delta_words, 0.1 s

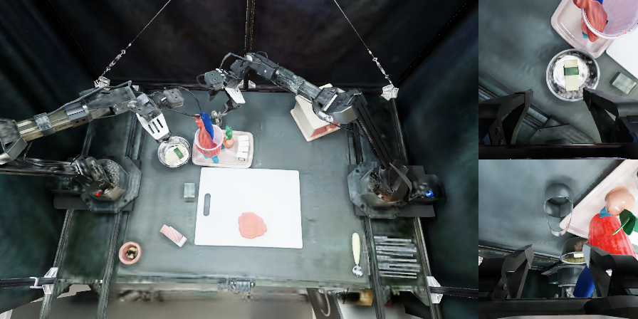R -74 853 540, -57 76 -31, 47 0 -88, 67. L -239 802 414, 14 98 10, 56 0 -83, 66. Camera 967, 1 93 37, 100 -1 0

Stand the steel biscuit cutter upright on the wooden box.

R left 1 up 2 near 3 tipleft 1 open 1 L right 2 up 3 away 1 tipaway 0 open 1
